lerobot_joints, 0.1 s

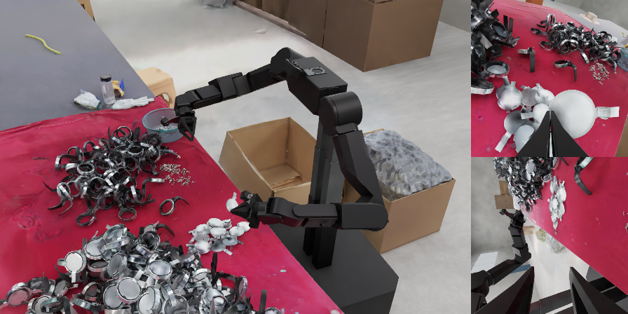R joints -32 49 33 -89 -124 -9 73, 428 -208 195, 0 92 -38, 7 -38 -92, 37. L joints -3 -38 0 105 63 -20 -39, 404 250 152, 70 -63 -35, -53 -78 33, 1. Camera 815 1428 1233, -27 -78 -56, -94 33 0
{"right_j1.pos": -32.3, "right_j2.pos": 49.3, "right_j3.pos": 33.3, "right_j4.pos": -88.6, "right_j5.pos": -124.0, "right_j6.pos": -8.6, "right_j7.pos": 72.8, "right_grip.pos": 37, "left_j1.pos": -2.9, "left_j2.pos": -38.1, "left_j3.pos": -0.2, "left_j4.pos": 105.0, "left_j5.pos": 63.1, "left_j6.pos": -20.5, "left_j7.pos": -39.5, "left_grip.pos": 1}

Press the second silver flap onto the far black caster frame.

{"right_j1.pos": -29.4, "right_j2.pos": 41.0, "right_j3.pos": 31.4, "right_j4.pos": -90.1, "right_j5.pos": -124.0, "right_j6.pos": -6.0, "right_j7.pos": 72.1, "right_grip.pos": 39, "left_j1.pos": 1.3, "left_j2.pos": -31.9, "left_j3.pos": -3.6, "left_j4.pos": 99.5, "left_j5.pos": 58.4, "left_j6.pos": -31.1, "left_j7.pos": -30.9, "left_grip.pos": 0}
